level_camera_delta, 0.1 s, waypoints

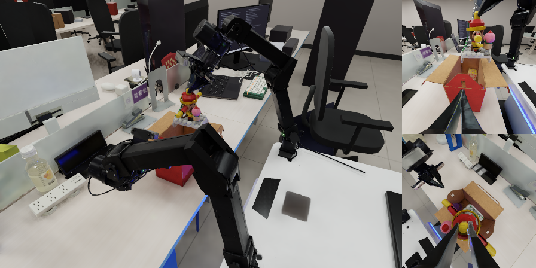R -38 346 733, -58 78 -22, -35 1 94, 18. L -139 478 579, 35 16 92, 93 1 -36, 0. Camera 688, 0 59 81, 100 0 0

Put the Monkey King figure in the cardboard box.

R471508495499503503482 L500500500499499500500
